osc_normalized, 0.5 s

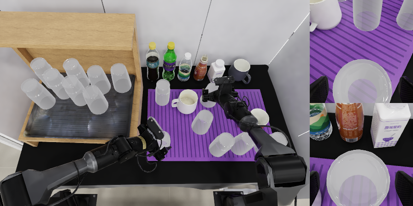R 454 -268 113, 76 6 -65, 8 -100 0, 87. L 224 -29 138, 36 -58 -73, -85 -52 0, 80. Camera -1 -5 865, 46 0 -89, -1 -100 -1

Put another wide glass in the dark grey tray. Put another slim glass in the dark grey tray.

[0.005, -0.005, -0.015, 0.000, 0.000, 0.000, -0.73, 0.004, -0.005, -0.017, 0.000, 0.000, 0.000, -0.61]
